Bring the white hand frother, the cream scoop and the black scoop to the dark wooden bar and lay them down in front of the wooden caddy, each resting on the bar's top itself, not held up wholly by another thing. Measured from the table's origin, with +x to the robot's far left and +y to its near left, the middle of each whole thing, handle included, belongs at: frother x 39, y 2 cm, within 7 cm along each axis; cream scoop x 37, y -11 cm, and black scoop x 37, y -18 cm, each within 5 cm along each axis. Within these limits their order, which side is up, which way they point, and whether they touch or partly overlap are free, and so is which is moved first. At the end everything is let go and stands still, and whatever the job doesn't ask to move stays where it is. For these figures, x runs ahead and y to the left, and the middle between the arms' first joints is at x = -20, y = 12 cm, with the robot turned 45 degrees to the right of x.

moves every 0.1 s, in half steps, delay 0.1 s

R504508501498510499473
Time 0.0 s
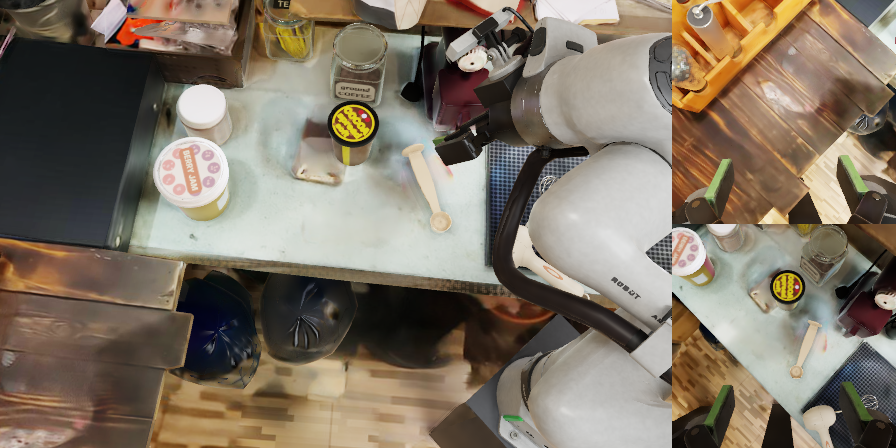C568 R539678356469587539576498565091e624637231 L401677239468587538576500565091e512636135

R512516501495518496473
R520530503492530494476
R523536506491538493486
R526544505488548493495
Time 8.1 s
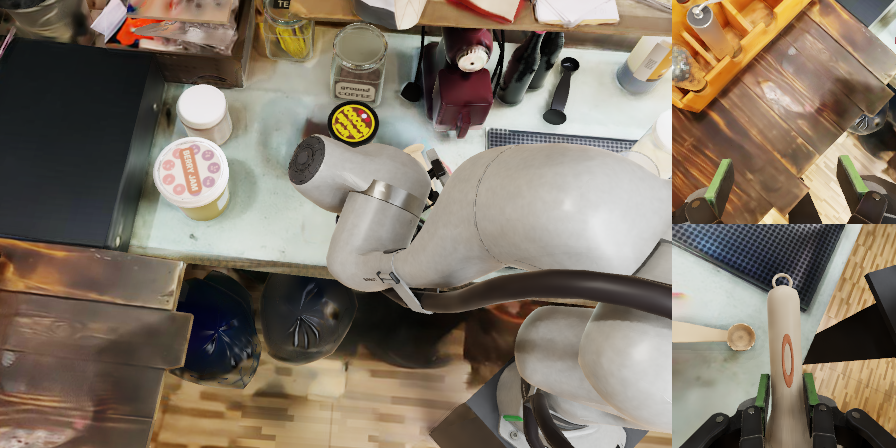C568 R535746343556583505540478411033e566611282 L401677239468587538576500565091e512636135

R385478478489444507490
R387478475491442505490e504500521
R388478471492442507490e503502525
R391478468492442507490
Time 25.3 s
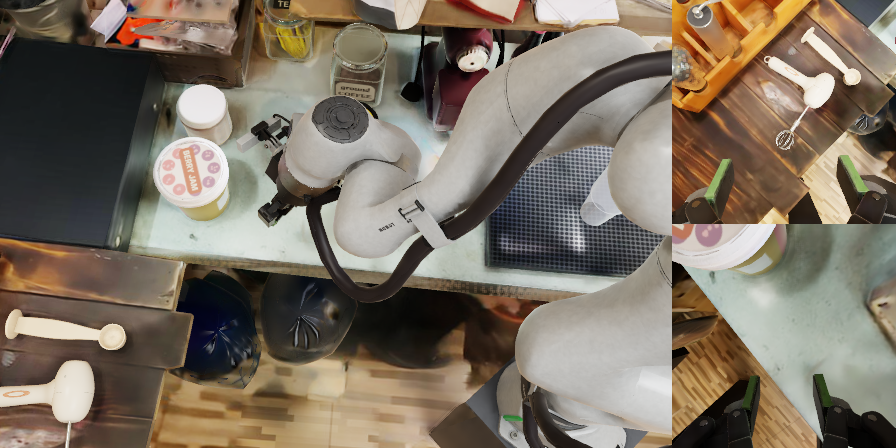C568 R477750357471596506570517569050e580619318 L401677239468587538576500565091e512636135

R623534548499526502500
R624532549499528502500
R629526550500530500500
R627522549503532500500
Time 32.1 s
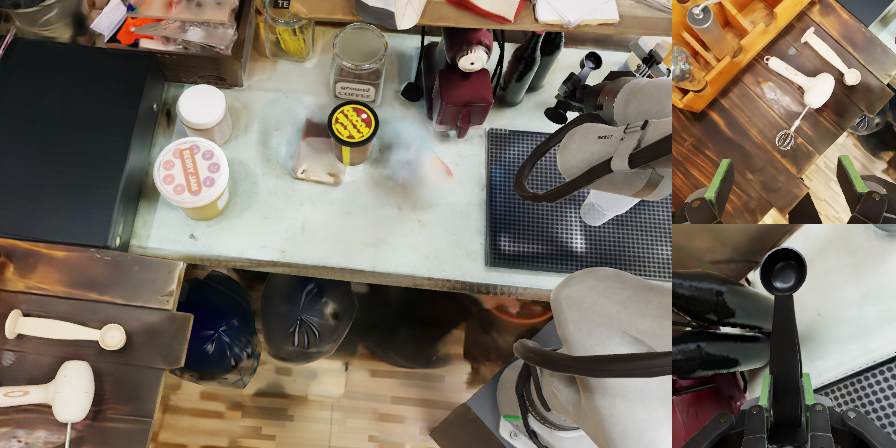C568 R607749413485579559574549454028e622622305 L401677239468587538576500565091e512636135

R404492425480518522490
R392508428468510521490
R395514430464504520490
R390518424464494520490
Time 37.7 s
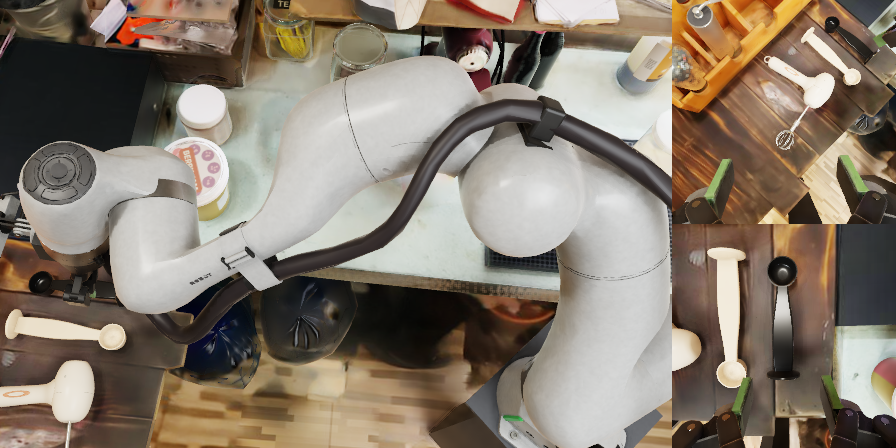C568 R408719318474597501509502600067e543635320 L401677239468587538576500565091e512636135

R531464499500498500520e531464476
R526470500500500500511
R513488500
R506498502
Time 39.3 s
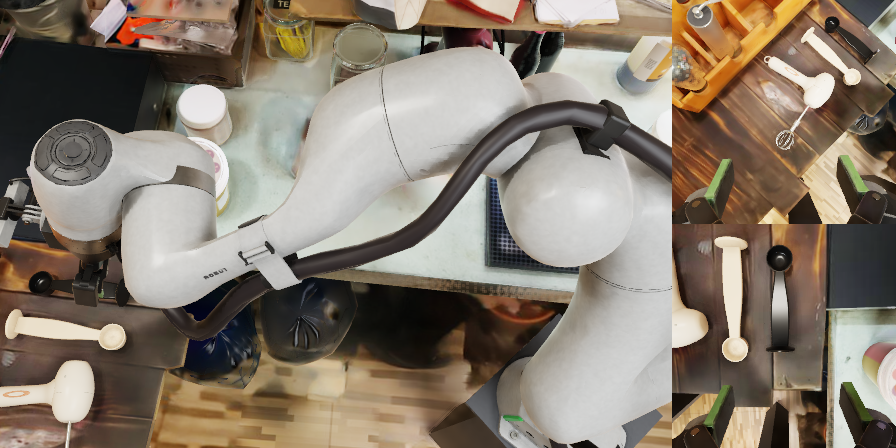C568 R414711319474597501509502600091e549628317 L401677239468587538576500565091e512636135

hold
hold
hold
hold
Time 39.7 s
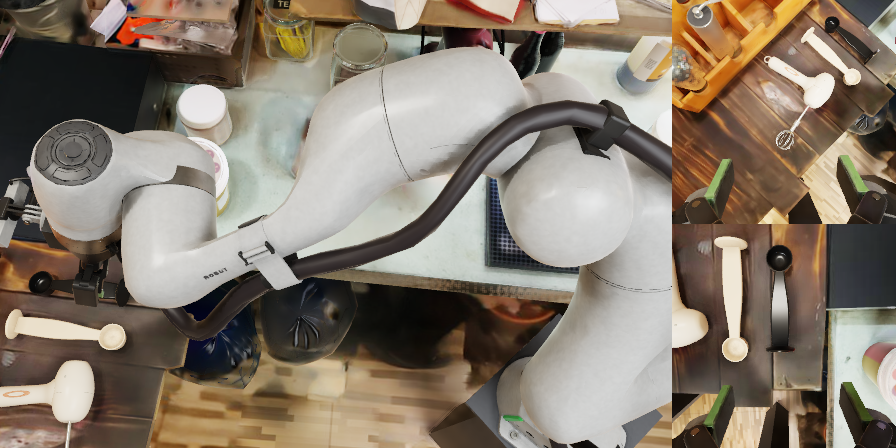C568 R414711319474597501509502600091e549628317 L401677239468587538576500565091e512636135

done
